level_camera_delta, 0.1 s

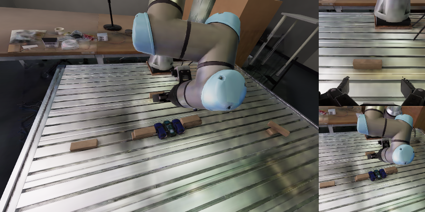R 76 350 392, -21 70 68, 96 1 29, 87. Camera 415, 9 72 69, 99 -12 0

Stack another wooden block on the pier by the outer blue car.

R477510521500501500501
